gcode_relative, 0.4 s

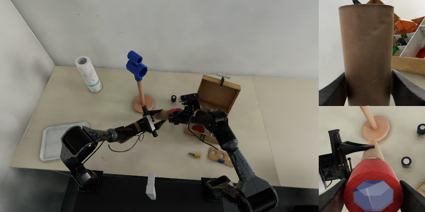R 262 -104 296, 41 49 -77, 41 -85 -33, 61. L 309 -32 184, 58 -80 -16, -71 -40 -58, 50. Camera -97 -41 1021, 48 2 -88, 6 -100 1

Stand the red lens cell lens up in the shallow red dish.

T1 G91 G1 X5.4 Y-32.5 Z-23.3 A-4.1 B5.0 C-5.1 S19.6
T2 G91 G1 X-1.6 Y38.6 Z-15.7 A8.2 B1.2 C3.3 S8.4
